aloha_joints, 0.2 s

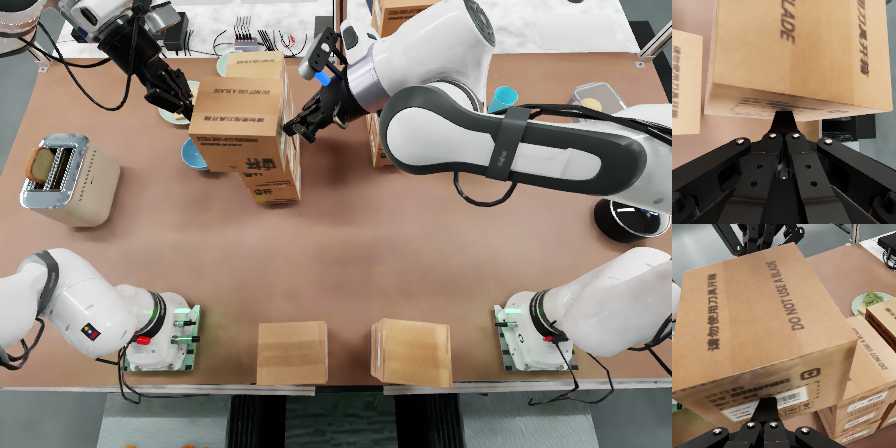R joints 38 -5 23 -112 36 148 -32, 295 108 503, 8 74 -67, 95 -26 -17, 0. L joints -41 -23 22 -116 -31 81 57, 314 284 508, -41 -51 -76, -87 -2 49, 1. Camera -96 15 1025, 36 1 -93, 0 -100 -1
[-0.712, -0.401, 0.379, -2.026, -0.534, 1.421, 0.994, 0.01, 0.665, -0.093, 0.394, -1.955, 0.628, 2.580, -0.564, 0.00]

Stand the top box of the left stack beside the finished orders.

[-0.714, -0.549, 0.277, -2.178, -0.519, 1.494, 0.916, 0.00, 0.686, -0.133, 0.429, -1.991, 0.602, 2.566, -0.530, 0.00]
